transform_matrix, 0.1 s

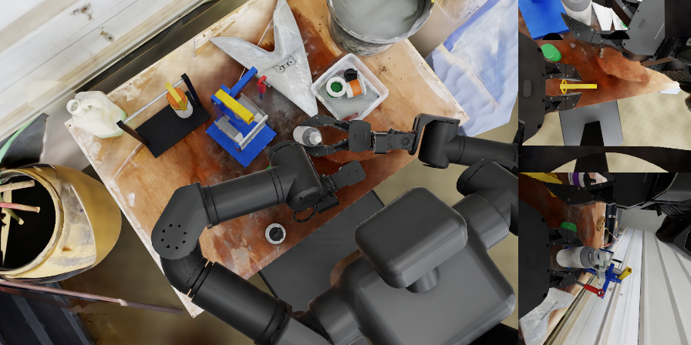R 352 -53 147, 59 78 -20, 80 -53 29, 50. L 195 -19 94, -2 -21 -98, -99 15 -1, 32. Camera 226 175 1210, 10 -7 -99, -57 -82 0
right matrix: -0.113 0.796 0.595 0.352 0.332 -0.534 0.778 -0.053 0.937 0.285 -0.204 0.147; gripper: 0.050
left matrix: -0.150 -0.988 -0.024 0.195 -0.965 0.151 -0.213 -0.019 0.214 -0.009 -0.977 0.094; gripper: 0.032

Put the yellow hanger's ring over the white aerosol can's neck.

right matrix: -0.075 0.806 0.587 0.353 0.305 -0.542 0.783 -0.048 0.949 0.238 -0.206 0.147; gripper: 0.008
left matrix: -0.145 -0.989 -0.029 0.195 -0.969 0.148 -0.198 -0.013 0.200 -0.001 -0.980 0.090
